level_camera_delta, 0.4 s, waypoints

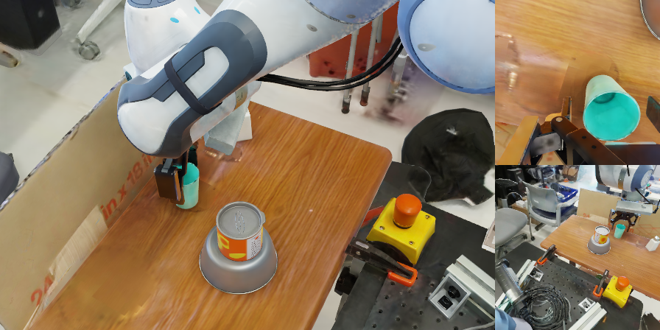R -99 749 624, 2 100 0, -21 1 -98, 76. Camera 798, 0 75 66, 100 0 0

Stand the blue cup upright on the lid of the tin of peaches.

R497499502500500503445
